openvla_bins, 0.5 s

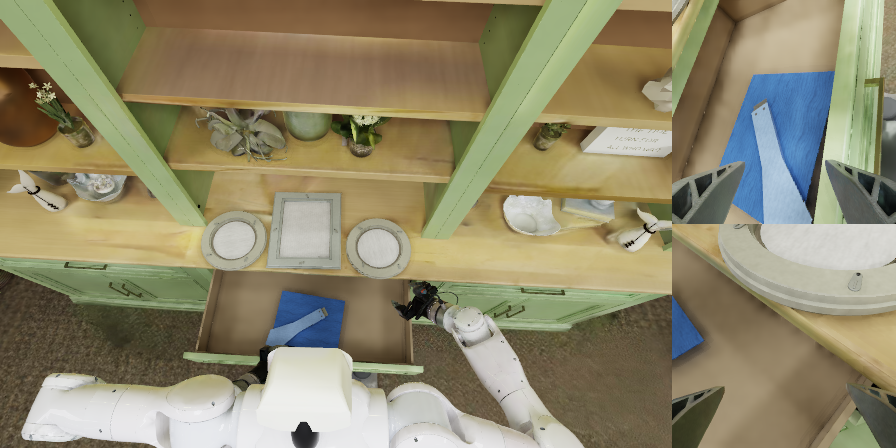R 236 247 1186, -47 -15 87, 75 -58 31, 87. L -161 426 1095, 50 -18 85, 15 98 12, 54. Camera 1353, 1 -46 -89

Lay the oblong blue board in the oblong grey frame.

128 128 128 128 128 128 255 144 90 167 72 113 97 161
